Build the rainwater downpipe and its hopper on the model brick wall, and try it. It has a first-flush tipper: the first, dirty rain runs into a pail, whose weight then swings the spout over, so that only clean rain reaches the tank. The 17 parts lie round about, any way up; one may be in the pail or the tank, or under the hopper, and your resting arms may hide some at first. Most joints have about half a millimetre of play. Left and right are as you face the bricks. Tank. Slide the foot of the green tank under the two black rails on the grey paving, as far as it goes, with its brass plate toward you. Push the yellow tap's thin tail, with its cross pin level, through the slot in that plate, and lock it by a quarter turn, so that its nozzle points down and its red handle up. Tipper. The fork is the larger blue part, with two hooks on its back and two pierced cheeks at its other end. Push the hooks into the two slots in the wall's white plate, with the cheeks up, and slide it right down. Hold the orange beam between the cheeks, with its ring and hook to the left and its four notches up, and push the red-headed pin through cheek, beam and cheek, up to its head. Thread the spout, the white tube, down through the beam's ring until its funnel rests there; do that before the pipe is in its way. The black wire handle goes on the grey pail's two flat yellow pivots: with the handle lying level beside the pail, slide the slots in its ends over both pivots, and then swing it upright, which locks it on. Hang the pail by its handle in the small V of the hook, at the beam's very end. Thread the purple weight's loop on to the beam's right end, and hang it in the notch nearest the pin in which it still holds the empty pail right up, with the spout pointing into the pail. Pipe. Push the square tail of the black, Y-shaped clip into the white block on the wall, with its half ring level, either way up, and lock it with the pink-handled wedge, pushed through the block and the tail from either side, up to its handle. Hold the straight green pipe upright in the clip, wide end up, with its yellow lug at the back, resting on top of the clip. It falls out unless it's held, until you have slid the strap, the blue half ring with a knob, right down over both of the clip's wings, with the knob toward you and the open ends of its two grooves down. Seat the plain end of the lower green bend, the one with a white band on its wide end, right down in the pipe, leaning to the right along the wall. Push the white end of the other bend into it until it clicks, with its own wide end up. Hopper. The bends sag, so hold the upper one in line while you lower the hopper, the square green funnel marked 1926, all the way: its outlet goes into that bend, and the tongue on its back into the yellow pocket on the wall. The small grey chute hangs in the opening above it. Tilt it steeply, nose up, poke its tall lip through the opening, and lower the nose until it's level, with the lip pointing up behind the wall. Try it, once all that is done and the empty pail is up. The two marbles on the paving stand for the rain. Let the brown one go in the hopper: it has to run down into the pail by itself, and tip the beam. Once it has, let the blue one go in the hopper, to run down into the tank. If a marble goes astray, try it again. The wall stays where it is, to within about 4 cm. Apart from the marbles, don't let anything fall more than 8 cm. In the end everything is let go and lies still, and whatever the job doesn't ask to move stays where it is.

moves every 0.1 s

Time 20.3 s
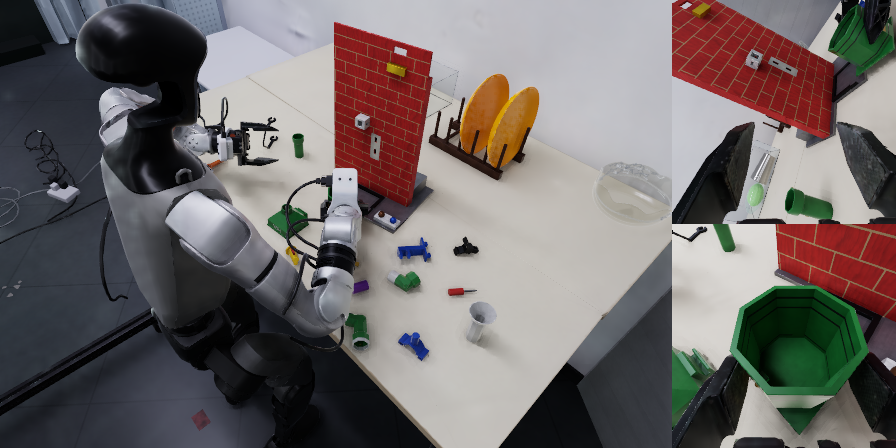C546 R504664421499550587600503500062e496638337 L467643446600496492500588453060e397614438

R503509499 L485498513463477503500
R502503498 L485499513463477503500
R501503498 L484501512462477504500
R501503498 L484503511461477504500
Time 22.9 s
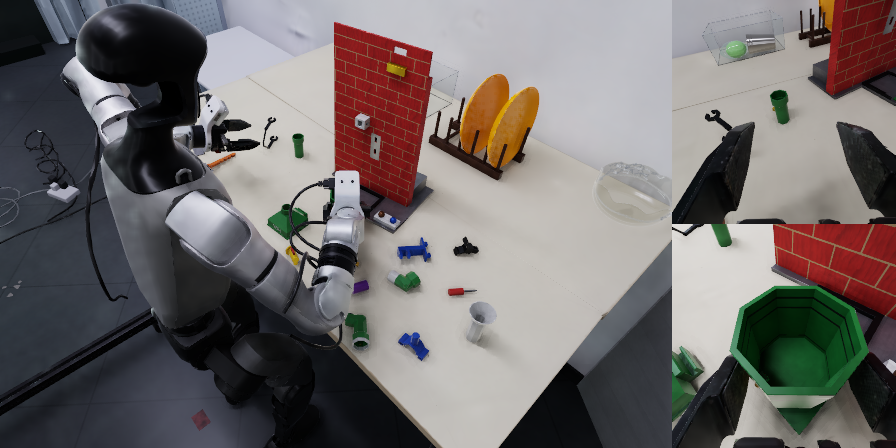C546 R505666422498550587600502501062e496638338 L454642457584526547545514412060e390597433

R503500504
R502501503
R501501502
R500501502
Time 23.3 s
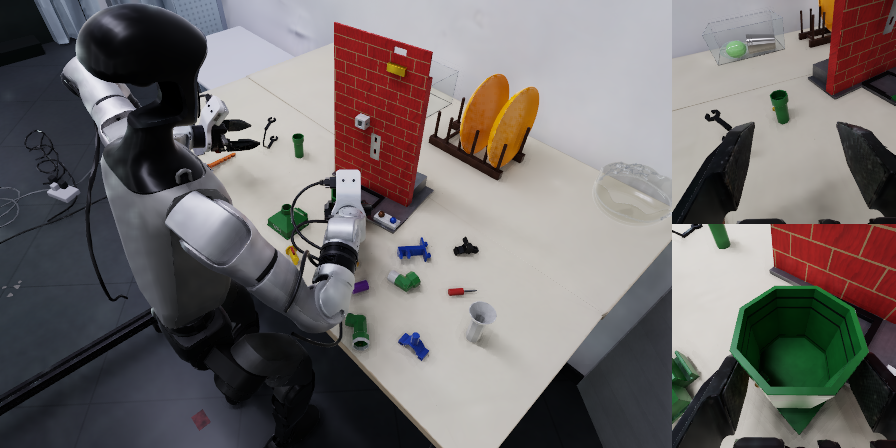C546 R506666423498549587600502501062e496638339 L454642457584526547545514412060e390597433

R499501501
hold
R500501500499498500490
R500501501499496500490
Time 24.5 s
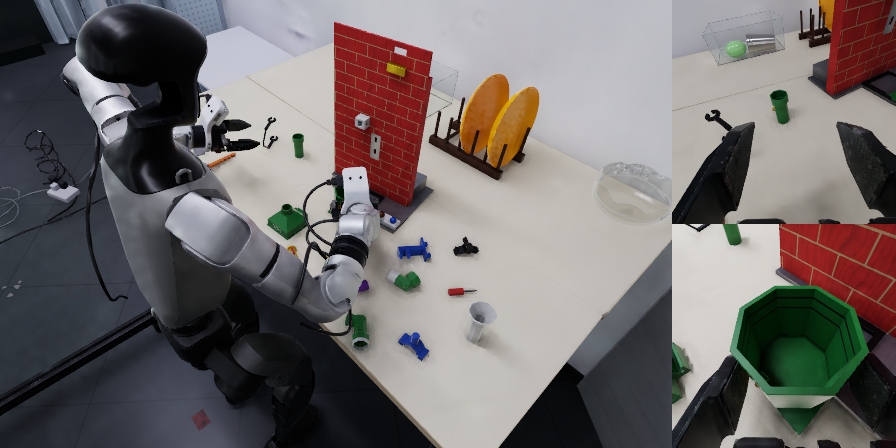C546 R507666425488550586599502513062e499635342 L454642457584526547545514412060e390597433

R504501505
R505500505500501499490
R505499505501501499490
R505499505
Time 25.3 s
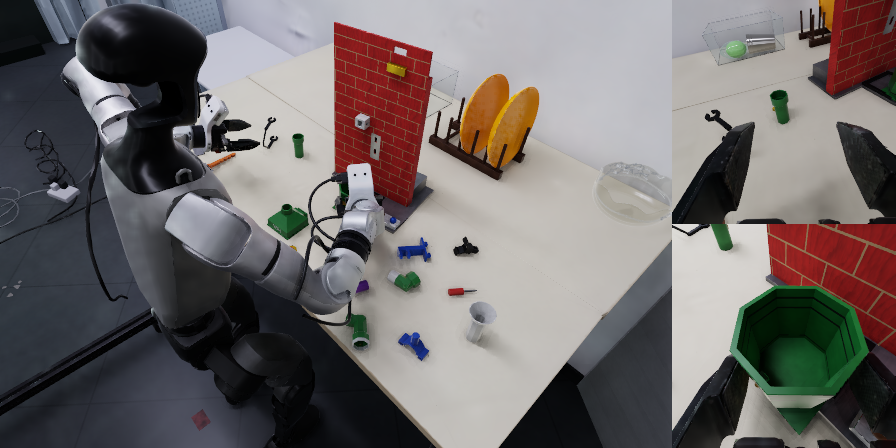C546 R510666428488548587599500513062e499635346 L454642457584526547545514412060e390597433

R505499505
R505499505
R505499505
R505499505
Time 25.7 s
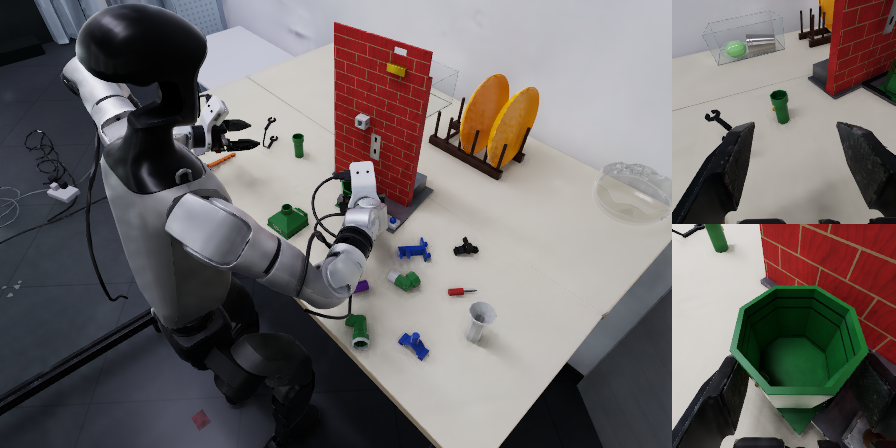C546 R511666430488548587599501513062e499635348 L454642457584526547545514412060e390597433

R505499505
R506499506
R505499505
R505499505
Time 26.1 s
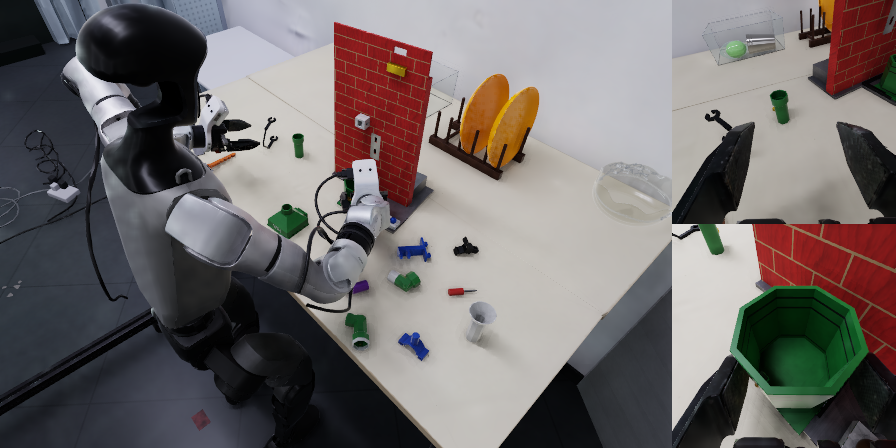C546 R513666431488548587599501513062e500634350 L454642457584526547545514412060e390597433

R505499505
R505499505
R504499503
R504499503
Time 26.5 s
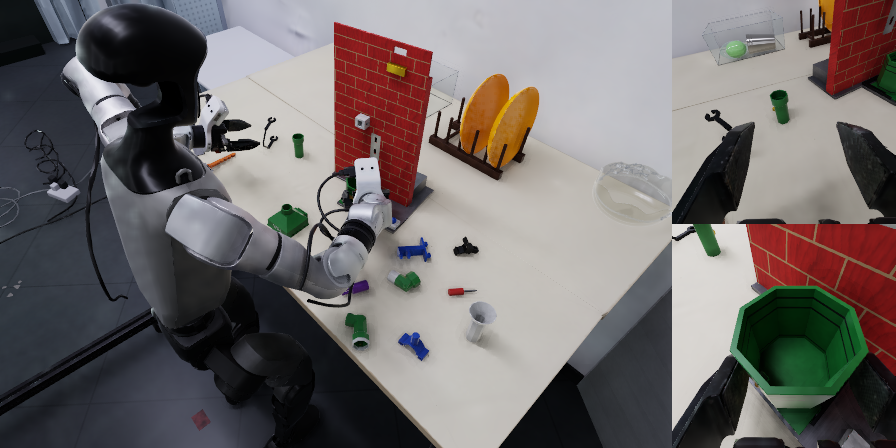C546 R514666433488548587599501513062e500634352 L454642457584526547545514412060e390597433

R504498503
R504498503
R504498503
R503498503
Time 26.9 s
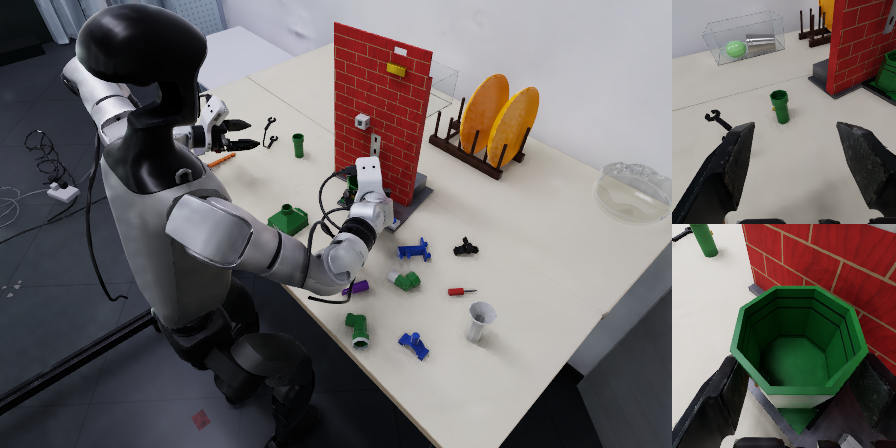C546 R514666434488548587599501513062e500633353 L454642457584526547545514412060e390597433

R503498502
R502498501
R502498501
R502498501
R502498501
R502498501
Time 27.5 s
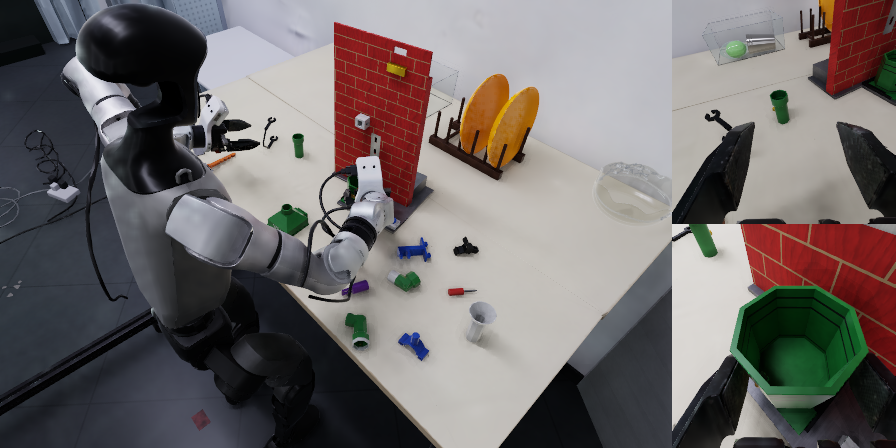C546 R515666434488549587599501513062e500633353 L454642457584526547545514412060e390597433

R502498501
R502498500
R501498500
R501498500
R501498500
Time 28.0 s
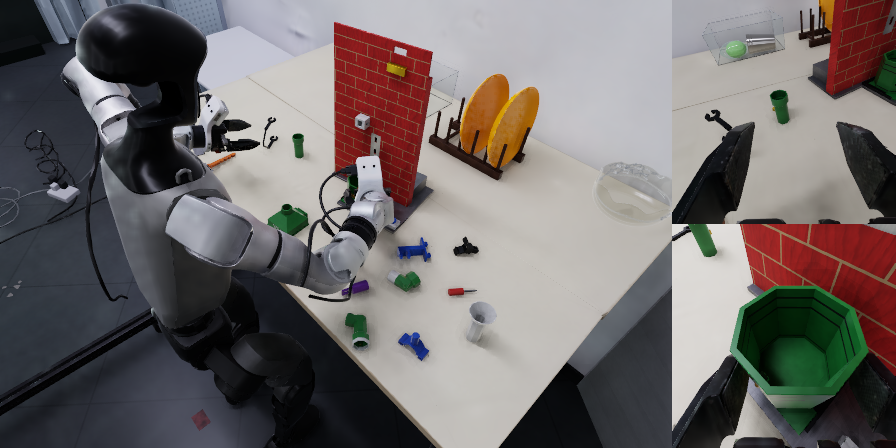C546 R515666434488549586599501513062e500633353 L454642457584526547545514412060e390597433

R501498500
hold
hold
R501499500501500499514
R501499500501500499514
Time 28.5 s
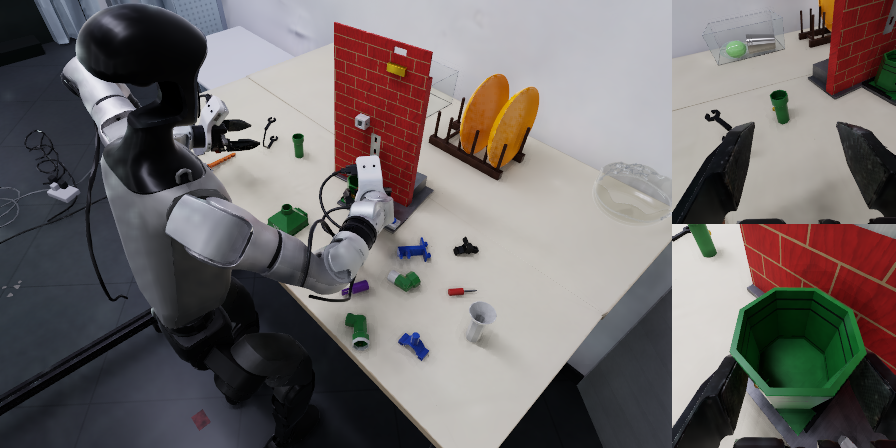C546 R515665434489548587599499513068e500633353 L454642457584526547545514412060e390597433

R501499500501500500511
R498503500
R497503500
R498503500
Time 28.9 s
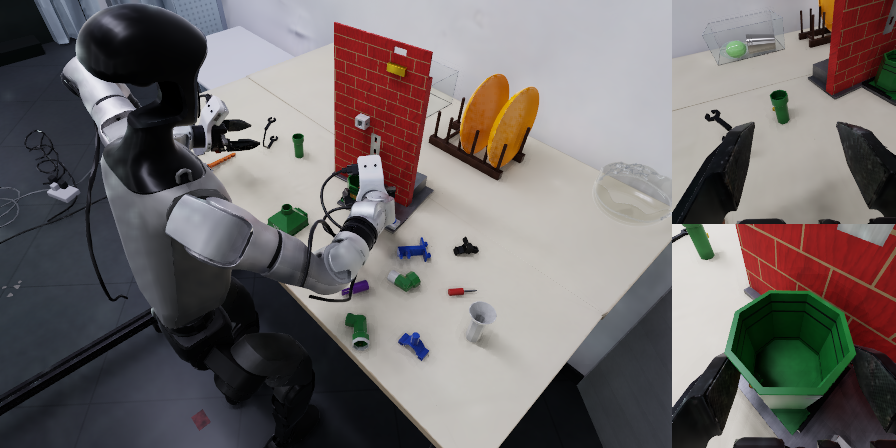C546 R516665434489548587599499512074e500633353 L454642457584526547545514412060e390597433

R498502500
R498502500
hold
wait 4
R501496491
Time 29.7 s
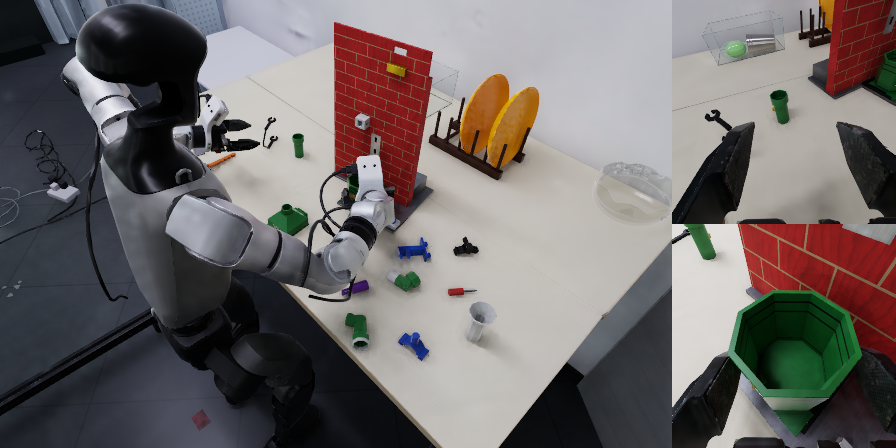C546 R515665434489548587599500513074e500633352 L454642457584526547545514412060e390597433

R501491483
R501485476
R501482475501500501500
R500480471501502505460
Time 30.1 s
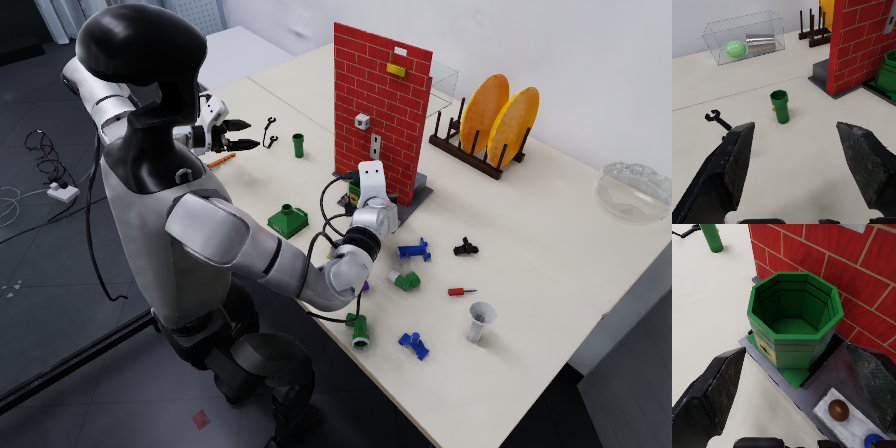C546 R516662425489549586599501513067e501633344 L454642457584526547545514412060e390597433

R498479467502504509460
R498482475502504509471
R500482475503504506490
R503484469503505505500
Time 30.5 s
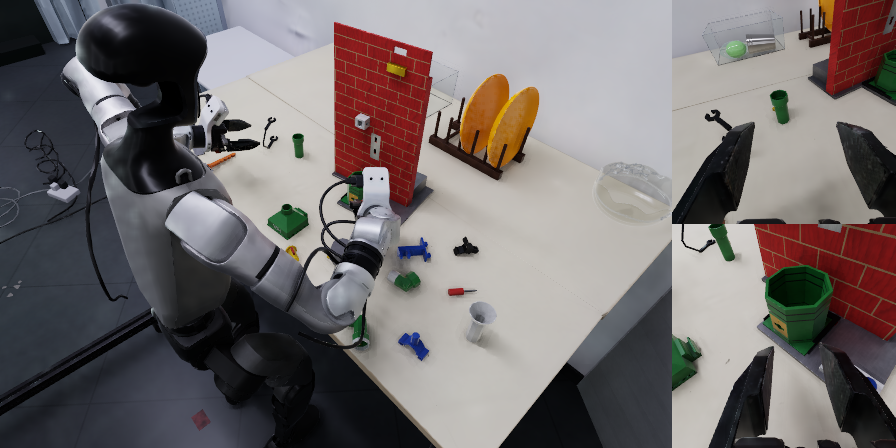C546 R515658414488548587599510508032e501631333 L454642457584526547545514412060e390597433

R504484462503507504500
R503484474504505503500
R501484474504504500500
R501485469503504498500
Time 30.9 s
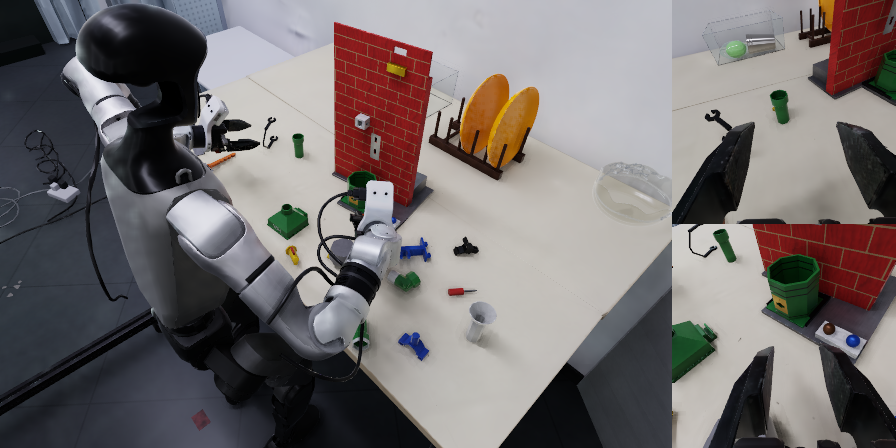C546 R515655402492546588599514502032e497629322 L454642457584526547545514412060e390597433

R500483462502504497500
R501483475503503497500
R496482476502501496500
R491483472501499494500
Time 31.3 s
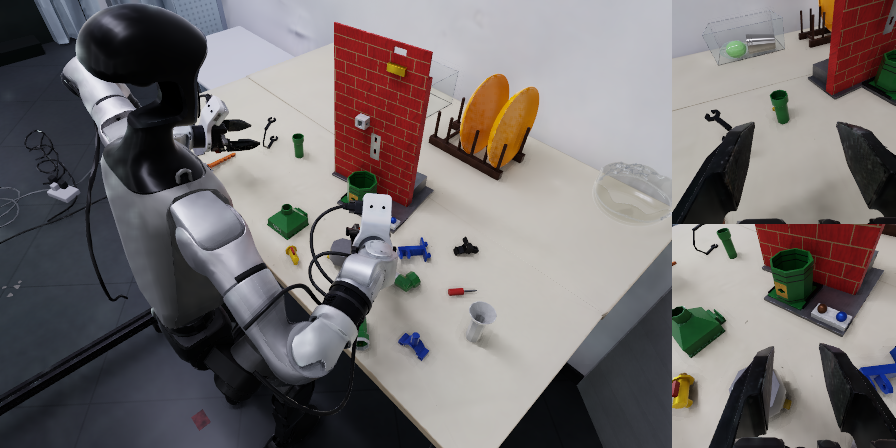C546 R514652391496546589599511498032e492624311 L454642457584526547545514412060e390597433

R488484467500498493500
R482484473502494491500
R476488476502490490500
R472492476501488489500
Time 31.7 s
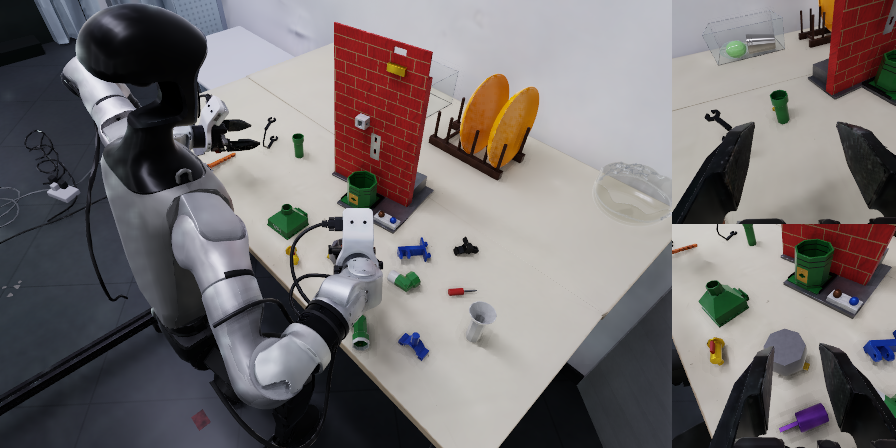C546 R506649380493547588600505506032e483618302 L454642457584526547545514412060e390597433

R483493485501492492500
R482504492502491495500
R477516495502489497500
R470528493502487499500
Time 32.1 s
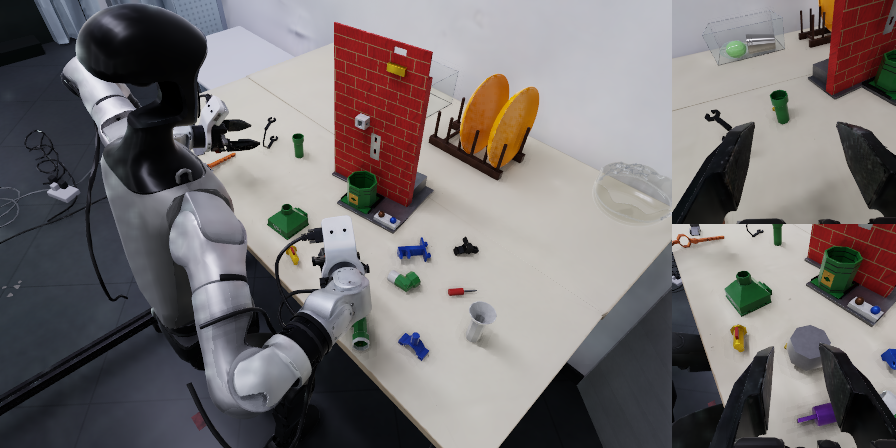C546 R500649377486544589599498516032e478619300 L454642457584526547545514412060e390597433

R477523493500491500500
R479522500500491501500
R479520505500492502500
R479521507500492503500
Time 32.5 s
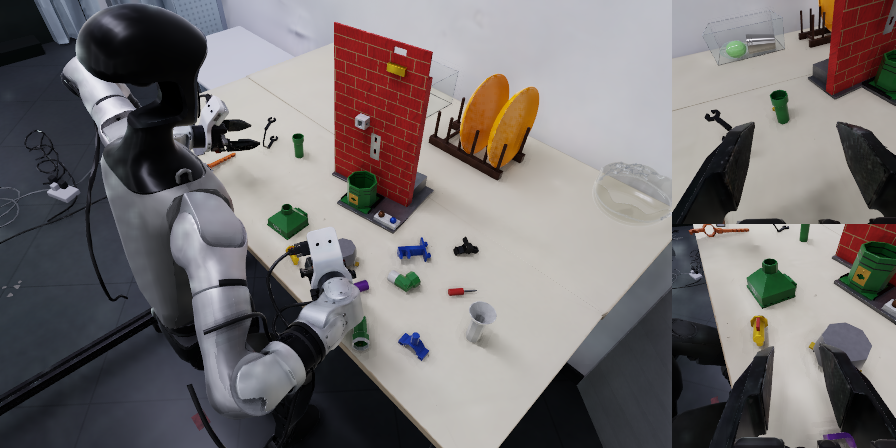C546 R491657379476541588596496528032e477624301 L454642457584526547545514412060e390597433

R481519504499493504500
R484516503499494503500
R489512500499497503500
R490510499499497502500
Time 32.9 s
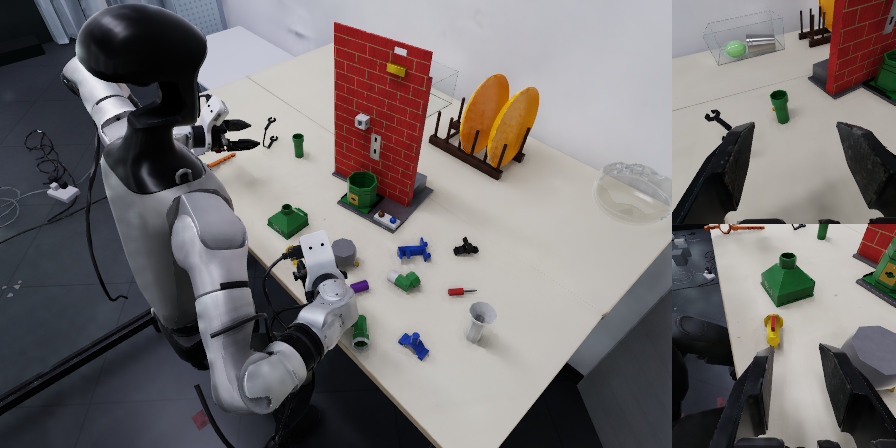C546 R487661380469540586594498534032e477628304 L454642457584526547545514412060e390597433

R491508500499498502500
R491508501499497502500
R491508500499497503500
R491509500499497503500
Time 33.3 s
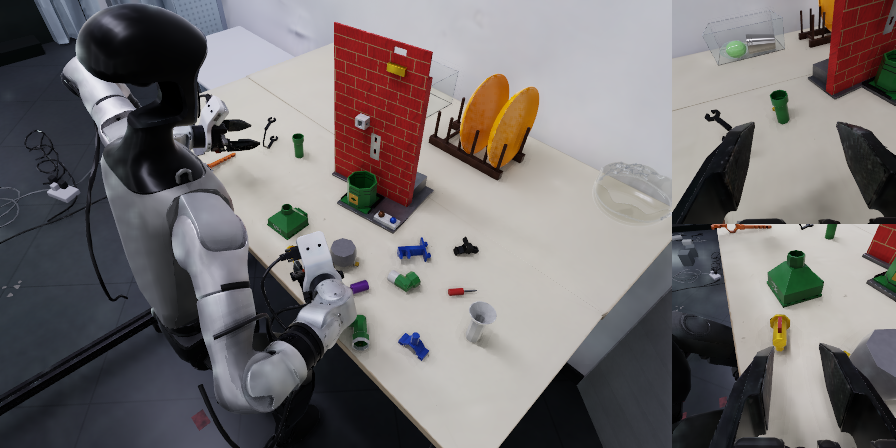C546 R485663382466539585593499537032e477630305 L454642457584526547545514412060e390597433

R491509500500498502500
R493507499
R495505498
R497503498
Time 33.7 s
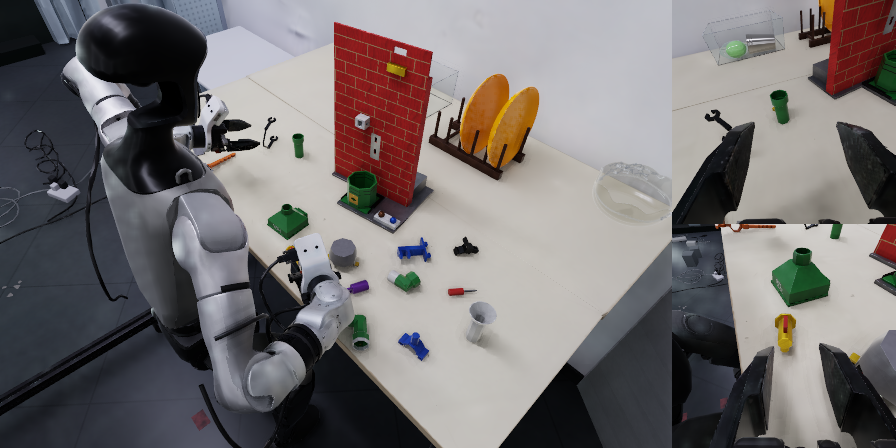C546 R484664382465539585592499539032e477631305 L454642457584526547545514412060e390597433

R497503498
R497503497
R497503497
R498502498
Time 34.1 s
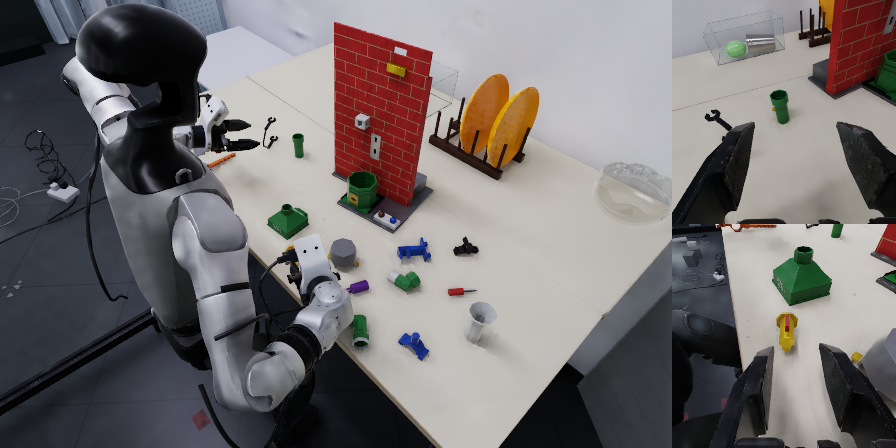C546 R483664382465539585592499539032e477631305 L454642457584526547545514412060e390597433

R498501499
hold
hold
hold
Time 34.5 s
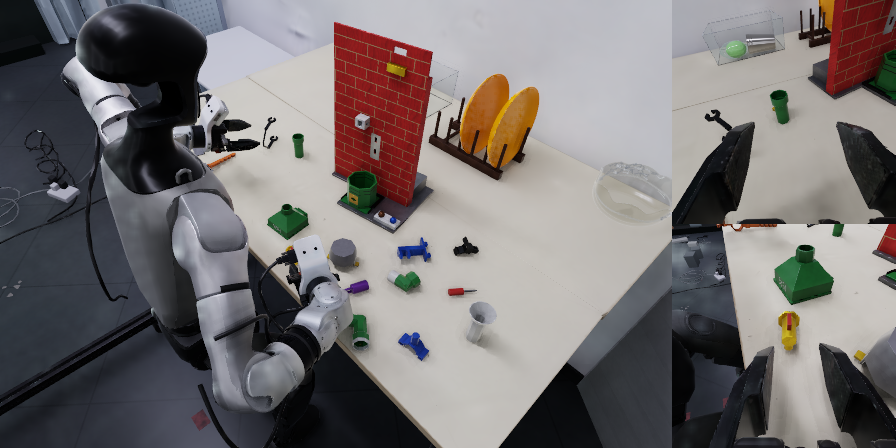C546 R483665382464539585592500539032e476631305 L454642457584526547545514412060e390597433

hold
R498503505
R496507509499500500500
R494509513
R493511513
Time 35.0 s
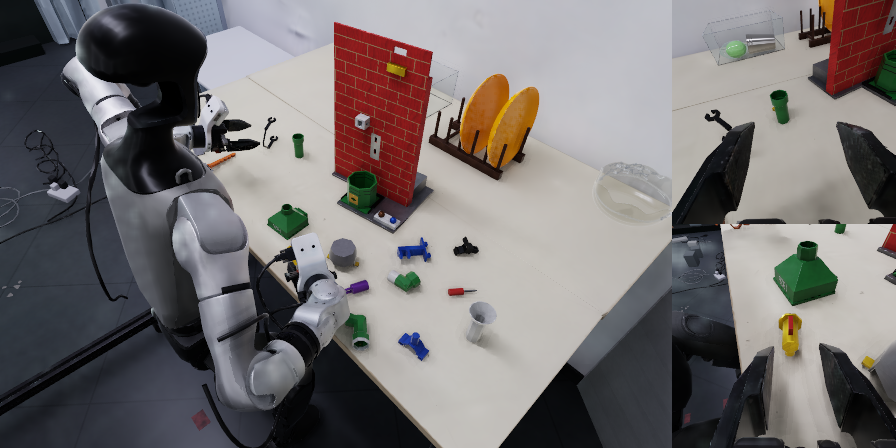C546 R482666384464539585592500539032e477633307 L454642457584526547545514412060e390597433

R493510514499500500500
R494510513
R497508508
R498505503
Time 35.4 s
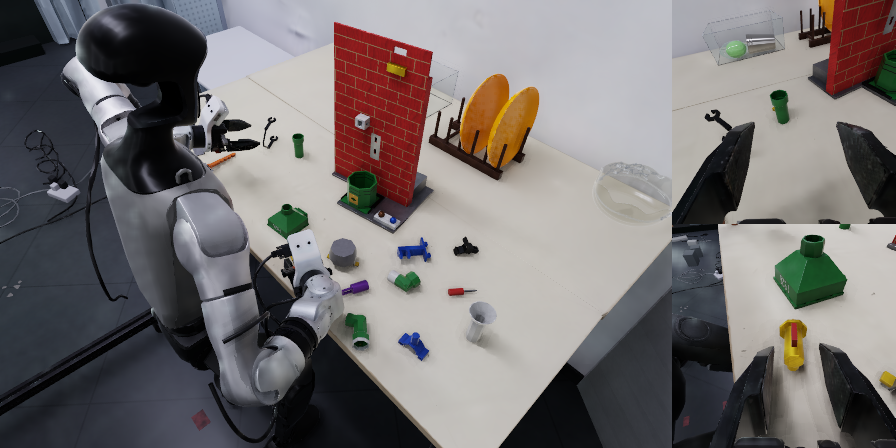C546 R480669388464540584592501539032e477636309 L454642457584526547545514412060e390597433

R500502501499500500469
R500500501500500500469
R500500501500500500483
R500500501500500500488
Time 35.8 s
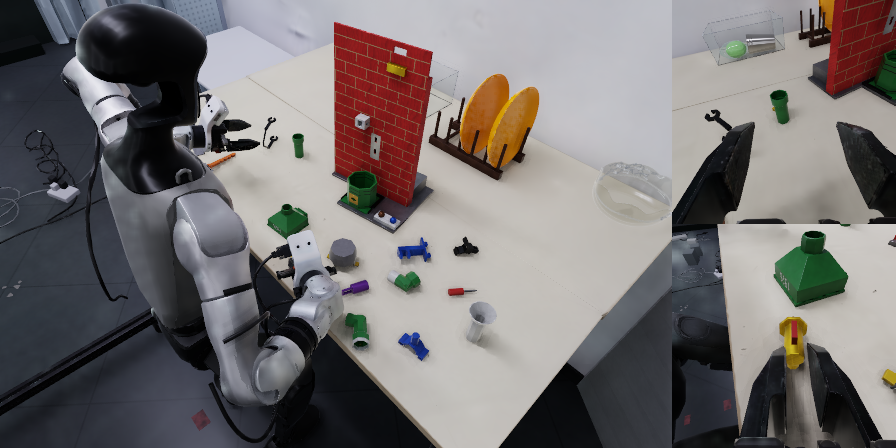C546 R480670388464541584592501539013e477636309 L454642457584526547545514412060e390597433

R500500501500500500487
R500500501500500500488
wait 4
R500492500
R500484500
R501478500
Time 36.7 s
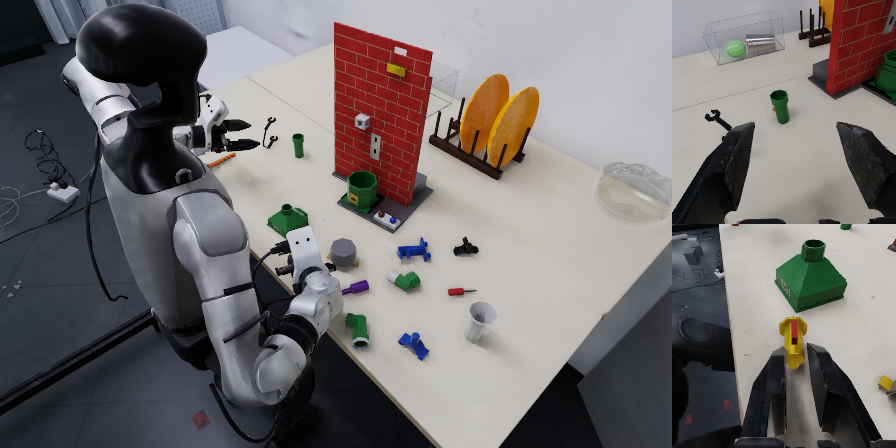C546 R479668389464541584592501539013e477635309 L454642457584526547545514412060e390597433

R501477500
R501485500
R500492500
R501498500
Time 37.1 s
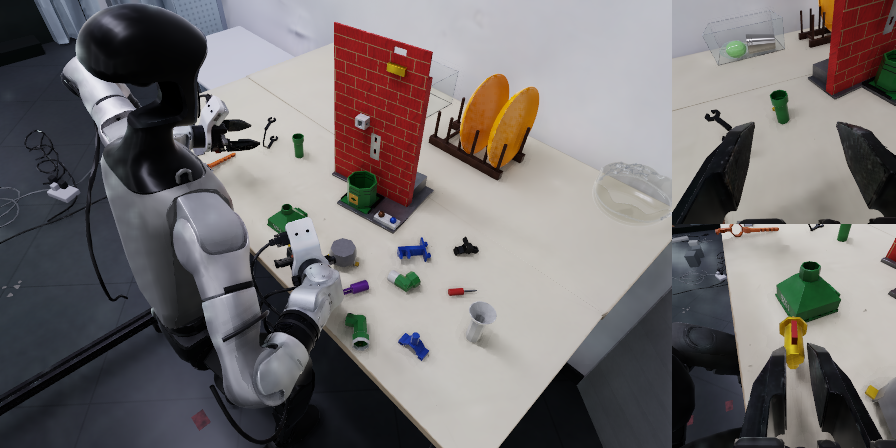C546 R479663389464541584592501539013e479633308 L454642457584526547545514412060e390597433

hold
hold
hold
hold
hold
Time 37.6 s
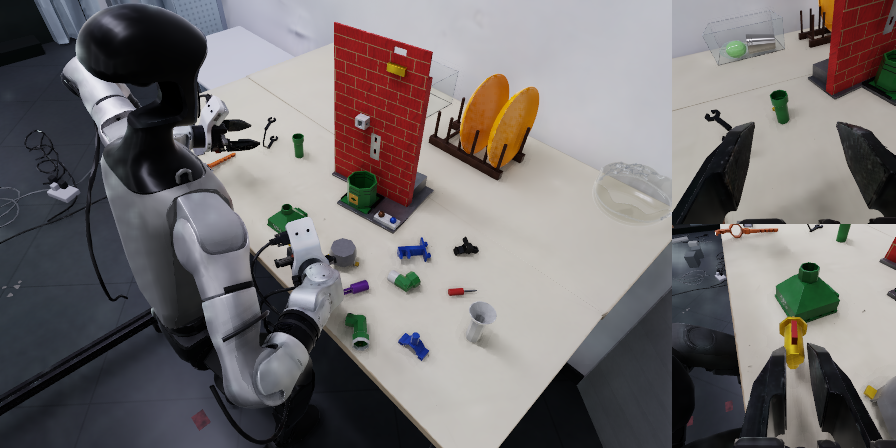C546 R480662389464541584592501539013e479633308 L454642457584526547545514412060e390597433

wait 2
R508495504500505503490 L504503496505502503500
R515490509499509505490 L507505492511504506500
R526483520499517510490 L514510485520508511476
R533479528500522514490 L518512480526511513476
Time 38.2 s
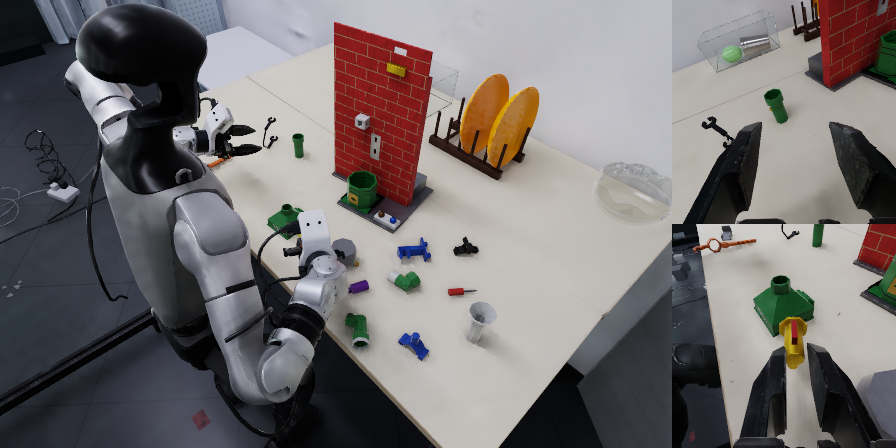C546 R486658393473539588596508525013e481635311 L457645453585527546538531413044e390599434

R533483539499526520490 L521514478531512515487
R530489545497527524490 L520513478533512516500
R512498551493519523490 L520512479532512516500
R498505553490511521490 L519511480531511515500
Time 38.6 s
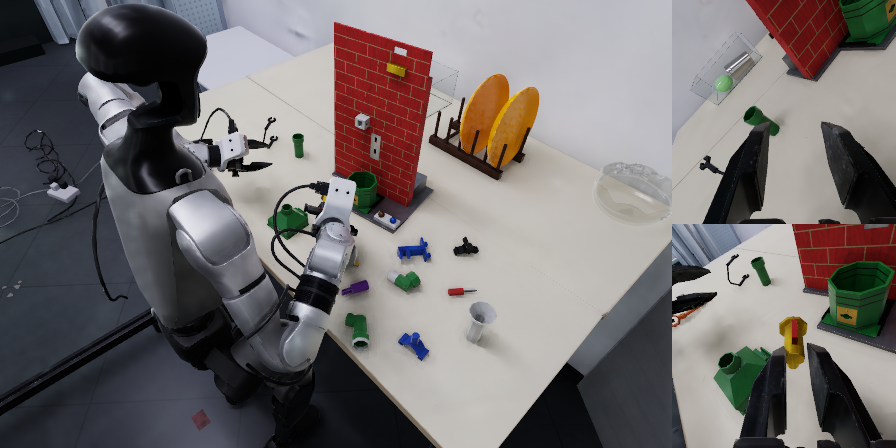C546 R496653409491535593595530499013e485642325 L464650446586527543519561423037e392605436

R479508553487500514490 L517510483529510514500
R468510550486492509490 L515510485527509513500
R460510547484484499490 L510507489521507510500
R456510546484479492490 L508505491516505507500
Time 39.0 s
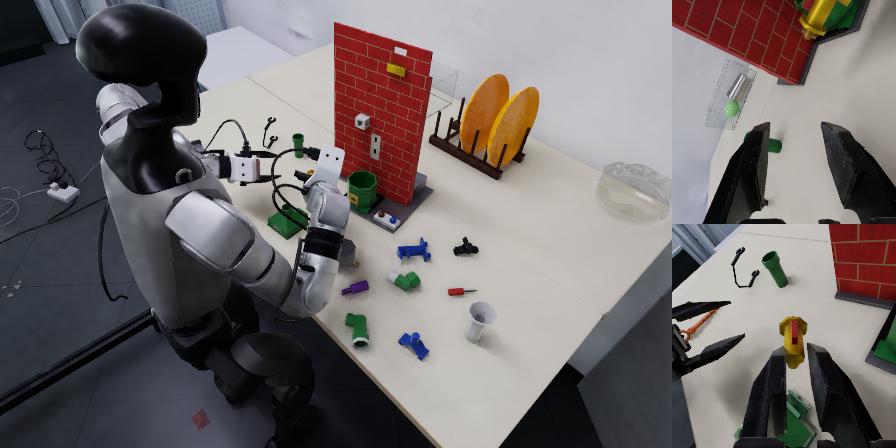C546 R485653430479547586592539501013e490642351 L470654440586528542499584446037e397614438

R465512536484478485490 L504501495509503504500
R479515526484481480490 L503499497505502501500
R491513516487485482490 L501497498
R495510511490489486490 L502496498
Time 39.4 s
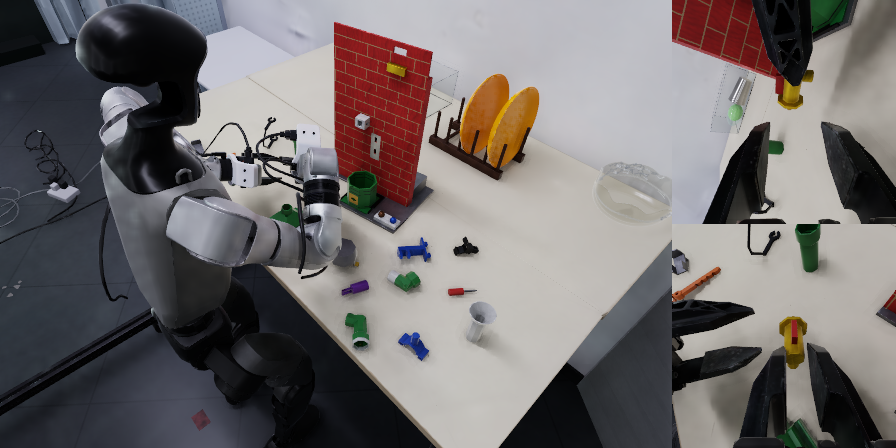C546 R478656439473563572596523516013e494633366 L470655439586529542495587451037e398615438

R498506506495494492490 L502496499
R499501504498497495490 L502496499
R498496503501498498490 L502496498
R499494504 L501497499
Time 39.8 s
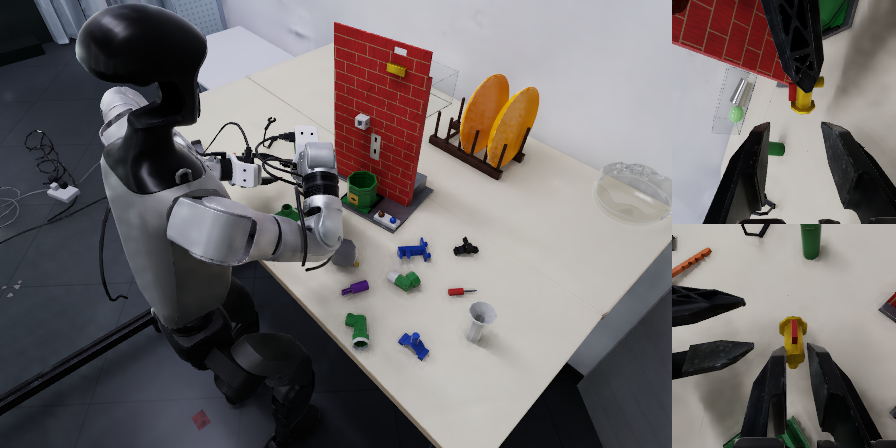C546 R478659439474569567596519519013e494631368 L471655439587528541495587451037e398615438

R498494504
R498494505
R499495504
R500497502
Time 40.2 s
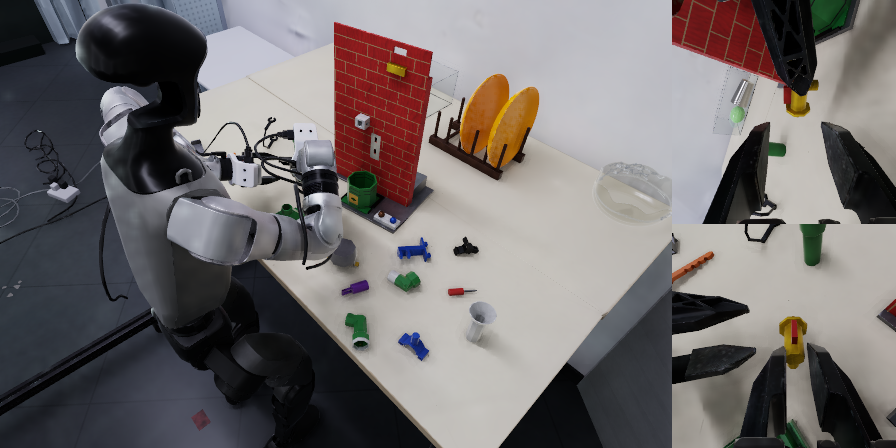C546 R478658440474569568597517520013e494630369 L471654439587527541496587451037e398615438

hold
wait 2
L506502502
L512503504499499500500
L510504504
